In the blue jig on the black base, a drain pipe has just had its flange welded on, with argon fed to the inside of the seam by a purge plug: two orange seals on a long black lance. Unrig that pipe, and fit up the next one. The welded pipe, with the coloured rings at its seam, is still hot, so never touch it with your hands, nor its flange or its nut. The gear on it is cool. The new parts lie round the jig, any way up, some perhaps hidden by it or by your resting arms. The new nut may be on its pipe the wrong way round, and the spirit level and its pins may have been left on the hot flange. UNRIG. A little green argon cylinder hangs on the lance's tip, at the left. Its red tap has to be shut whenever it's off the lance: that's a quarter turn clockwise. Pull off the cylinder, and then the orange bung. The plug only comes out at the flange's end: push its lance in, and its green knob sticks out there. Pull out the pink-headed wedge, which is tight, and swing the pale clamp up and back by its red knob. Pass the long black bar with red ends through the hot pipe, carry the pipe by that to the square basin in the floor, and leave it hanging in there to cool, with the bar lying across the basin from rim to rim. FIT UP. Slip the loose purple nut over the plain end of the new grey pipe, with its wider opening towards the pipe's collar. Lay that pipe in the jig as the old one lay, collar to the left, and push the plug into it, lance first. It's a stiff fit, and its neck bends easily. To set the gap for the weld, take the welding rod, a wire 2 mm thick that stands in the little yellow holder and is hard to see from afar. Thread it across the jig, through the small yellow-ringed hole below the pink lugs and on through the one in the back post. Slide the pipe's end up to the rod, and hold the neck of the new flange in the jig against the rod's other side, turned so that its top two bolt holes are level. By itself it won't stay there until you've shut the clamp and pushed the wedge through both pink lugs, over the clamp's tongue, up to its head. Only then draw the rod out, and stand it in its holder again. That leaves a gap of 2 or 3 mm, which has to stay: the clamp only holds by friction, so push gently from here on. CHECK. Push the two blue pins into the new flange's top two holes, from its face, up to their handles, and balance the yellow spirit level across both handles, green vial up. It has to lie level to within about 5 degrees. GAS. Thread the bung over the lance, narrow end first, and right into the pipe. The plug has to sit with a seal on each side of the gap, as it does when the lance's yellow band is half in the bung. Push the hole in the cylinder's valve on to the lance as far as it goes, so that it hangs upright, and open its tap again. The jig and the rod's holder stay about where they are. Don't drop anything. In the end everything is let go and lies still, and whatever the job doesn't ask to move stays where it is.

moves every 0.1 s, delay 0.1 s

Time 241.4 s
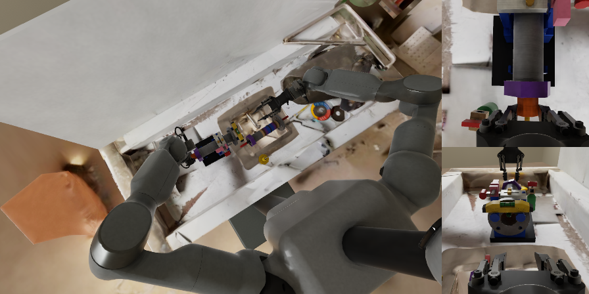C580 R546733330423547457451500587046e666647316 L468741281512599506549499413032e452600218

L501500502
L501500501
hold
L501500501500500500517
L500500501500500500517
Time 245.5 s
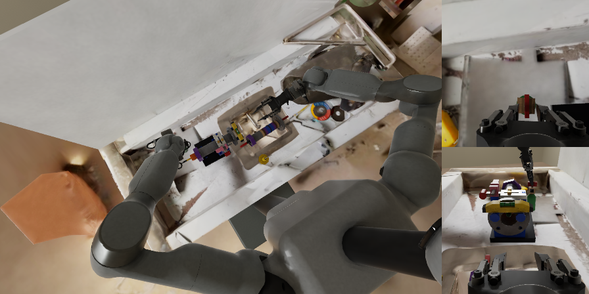C580 R546733330423547457451500587046e666647316 L452740295490597523591500542029e451602219

L498503499500499500472
L499501499500500500482
L500500500500500500494
L500500499500500500494
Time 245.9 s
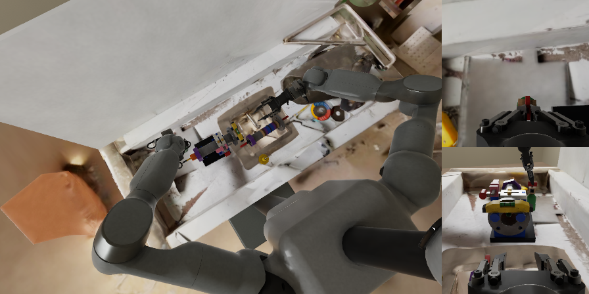C580 R546733330423547457451500587046e666647316 L451740296489597523591500542007e452602220

L500500499500500500494
L499494498
L498487497
L490488488500498500494
L484493479500496500494
L476497466500494500494
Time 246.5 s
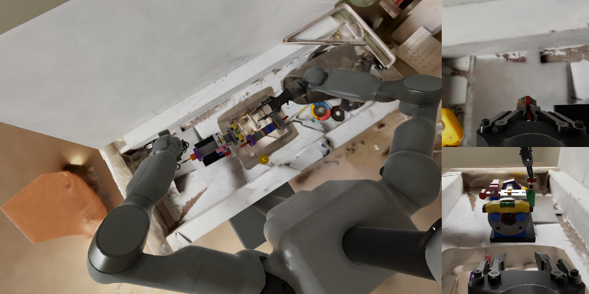C580 R546733330423547457451500587046e666647316 L449737293489597523590500544007e451600215

L473495462500493500494
L483496461500495500494e496491468
L497497465500497500494e498490472
L509499469
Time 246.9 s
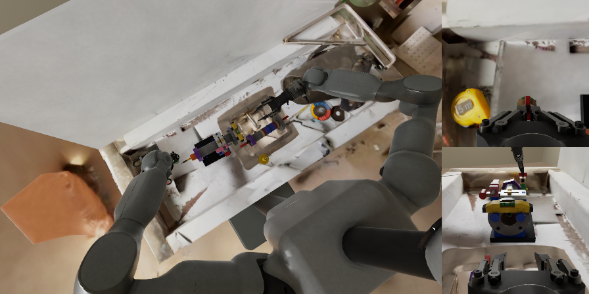C580 R546733330423547457451500587046e666647316 L440736279487597522586500551007e449598204

L513499472
L514499485
L512499496
L508499502
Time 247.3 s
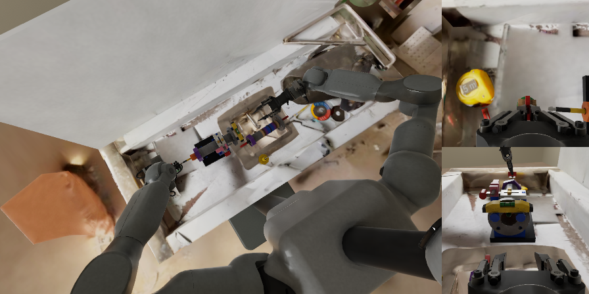C580 R546733330423547457451500587046e666647316 L444736268487597521585500552007e448596195

L507498503
L504498503
L503499502
L501499502
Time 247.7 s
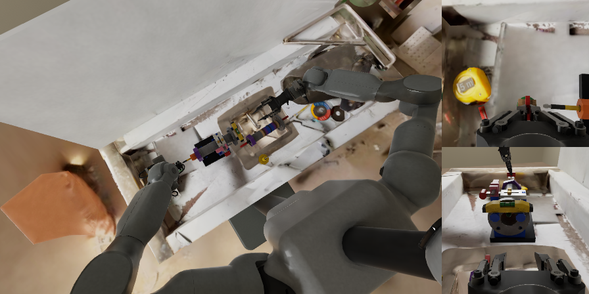C580 R546733330423547457451500587046e666647316 L446736269487597521586500552007e448596196

L501499502
L501499502
L501499502
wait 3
Le496510489
Le492520479
